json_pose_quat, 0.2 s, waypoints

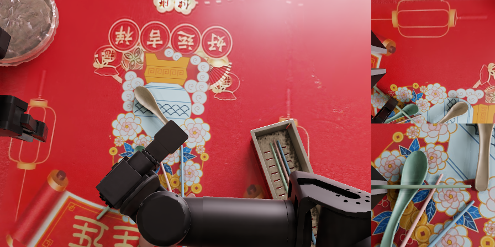R 261 138 21, 10 12 -99, -62 -77 -15, 5. L 319 302 162, 0 -25 -97, 0 -97 25, 21. Camera 151 17 851, 29 2 -96, 7 -100 0
{"right": {"position": [0.261, 0.138, 0.021], "rotation": [0.073, -0.940, 0.333, -0.026], "gripper": 0.005}, "left": {"position": [0.319, 0.302, 0.162], "rotation": [0.128, 0.992, -0.001, -0.001], "gripper": 0.021}}

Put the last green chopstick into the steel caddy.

{"right": {"position": [0.262, 0.138, 0.020], "gripper": 0.000}, "left": {"position": [0.318, 0.302, 0.162], "gripper": 0.022}}
